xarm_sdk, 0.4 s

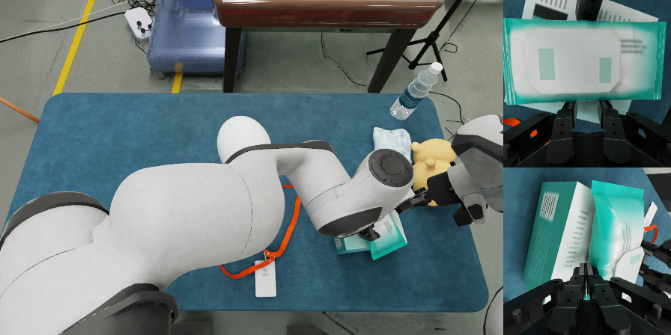R 437 -361 125, -11 61 -79, -44 68 59, 1. L 389 -257 127, -4 -13 -99, -90 -43 9, 26. Camera 214 -10 864, 39 2 -92, 5 -100 0
right.set_servo_cartesian([437.1, -361.0, 125.4, 143.2, 10.7, -155.3])
right.set_gripper_position(15)
left.set_servo_cartesian([389.1, -257.3, 126.6, 174.7, -5.9, -63.7])
left.set_gripper_position(257)

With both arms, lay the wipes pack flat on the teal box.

right.set_servo_cartesian([432.7, -380.9, 158.8, 141.9, 10.2, -156.0])
right.set_gripper_position(2)
left.set_servo_cartesian([383.0, -241.3, 137.4, 175.0, -14.2, -63.0])
left.set_gripper_position(262)
